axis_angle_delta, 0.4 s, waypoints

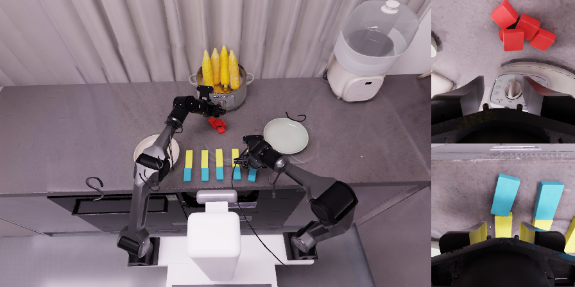R 290 -143 49, 33 -2 -95, 2 100 -1, 46. L 529 -6 108, 45 -52 -73, 48 82 -29, 50. Camera -180 -1 913, 56 1 -83, -3 -100 -3

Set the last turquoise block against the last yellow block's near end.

right position: 6.9 -6.1 5.4; rotation: 0.08 -0.68 0.72 11.2; gripper: 6.0
left position: -0.6 -0.4 2.9; rotation: -0.85 -0.50 -0.18 2.9; gripper: 5.0
